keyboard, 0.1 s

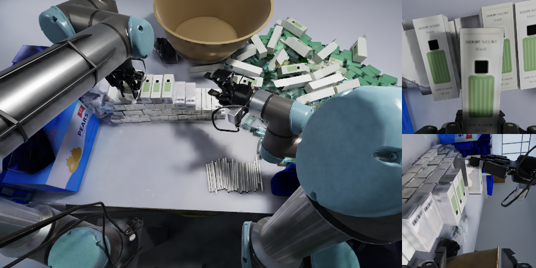R 18 511 424, -75 27 61, -20 -96 17, 67. L -265 557 419, -4 96 -26, 99 -1 -16, 38. Camera 750, -2 91 42, 100 2 0

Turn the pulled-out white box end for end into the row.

L> s1 q1 x38
